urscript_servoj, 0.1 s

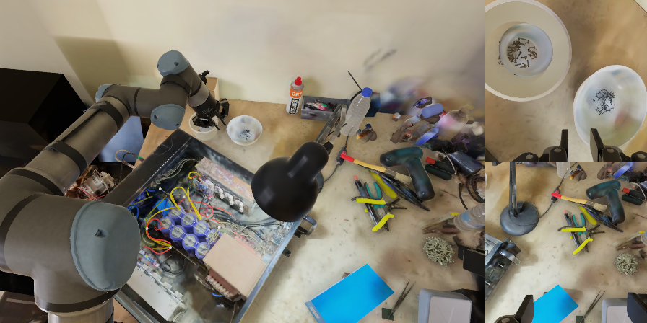R joints -71 -54 -111 -78 82 15, 373 -406 438, 48 1 -88, 2 -100 0, 88. L joints -92 -137 -59 -63 72 -34, 830 115 123, 17 -31 -93, 47 -81 36, 24. Camera 227 -43 865, 52 7 -85, 13 -99 0
servoj([-1.2474, -0.9356, -1.9321, -1.3662, 1.4260, 0.2662]) # right
rq_move(0) # right
servoj([-1.5987, -2.3967, -1.0340, -1.0910, 1.2638, -0.5863]) # left
rq_move(185) # left

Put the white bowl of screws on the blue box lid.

servoj([-1.6019, -2.4096, -1.0347, -1.0767, 1.2643, -0.5896]) # left
rq_move(156) # left
